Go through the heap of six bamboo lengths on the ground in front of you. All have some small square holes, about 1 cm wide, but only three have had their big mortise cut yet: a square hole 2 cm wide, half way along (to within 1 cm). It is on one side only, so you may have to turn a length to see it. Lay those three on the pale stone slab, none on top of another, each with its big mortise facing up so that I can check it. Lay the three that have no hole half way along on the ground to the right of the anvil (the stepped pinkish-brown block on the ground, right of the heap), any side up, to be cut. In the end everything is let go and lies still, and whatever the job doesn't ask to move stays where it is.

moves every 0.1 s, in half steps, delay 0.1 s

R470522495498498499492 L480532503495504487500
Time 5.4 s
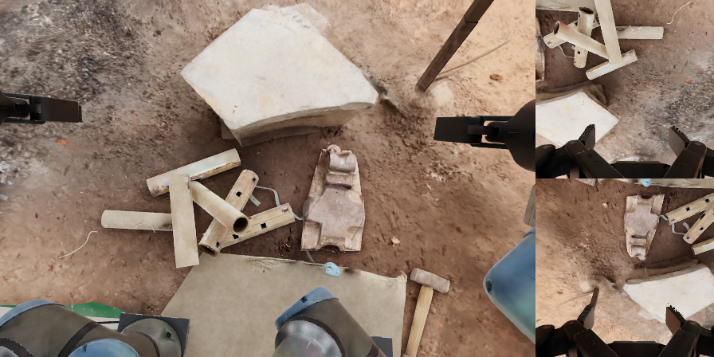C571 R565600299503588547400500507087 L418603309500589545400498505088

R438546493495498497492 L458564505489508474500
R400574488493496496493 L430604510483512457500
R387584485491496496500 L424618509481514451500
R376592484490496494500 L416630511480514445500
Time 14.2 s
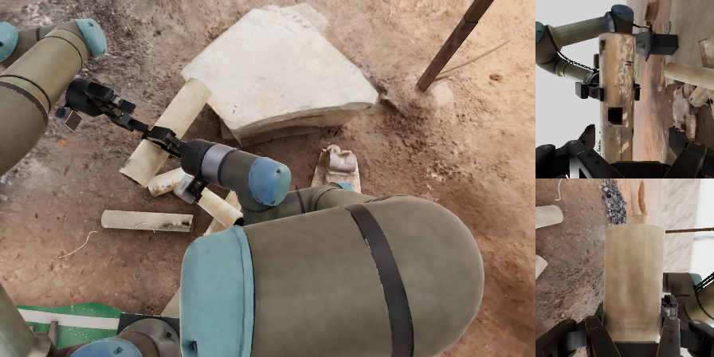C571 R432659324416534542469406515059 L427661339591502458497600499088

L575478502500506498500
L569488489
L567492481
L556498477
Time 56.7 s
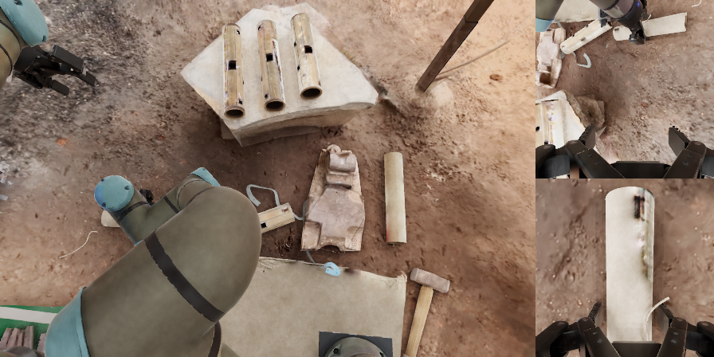C571 R403740296487599501496500400070 L388660359542591500409542499087

hold
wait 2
R504468501500500500518
R510436499500500500518
R543438499500500500516
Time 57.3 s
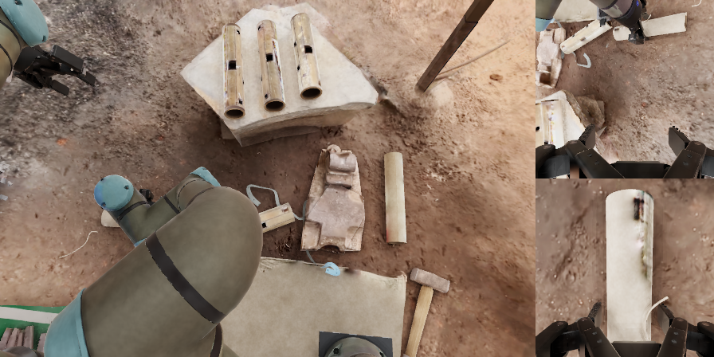C571 R404737296487599501496501400077 L388660359542591500409542499087

R572466498
R584506499500500498484
R572520500500500498484
R542540502500500498486
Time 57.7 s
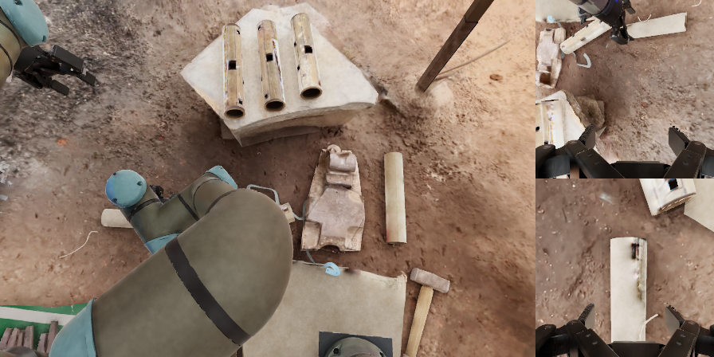C571 R415732296487599501496500400078 L388660359542591500409542499087

R519546501
R500536500
R500516500
hold
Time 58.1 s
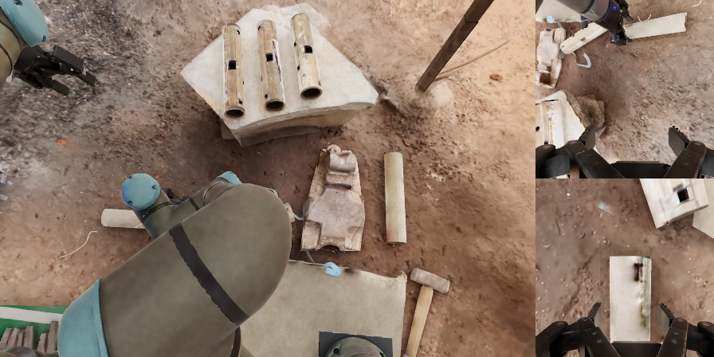C571 R419738296488599501496500400071 L388660359542591500409542499087

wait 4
R500504498
R500506498
R500506500
R499506502
R499506502
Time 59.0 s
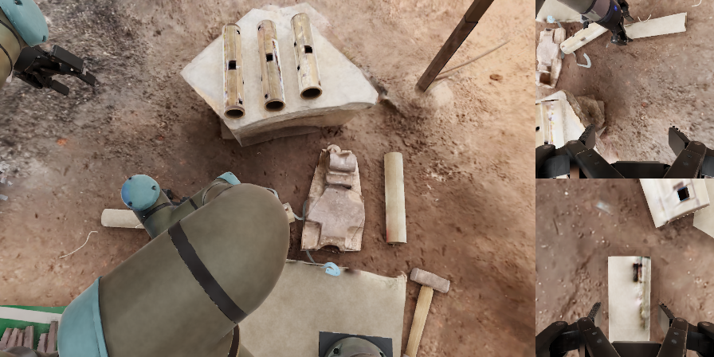C571 R419739296488599501496500400071 L388660359542591500409542499087

R498506500
R500506500
R500504500
R500504500
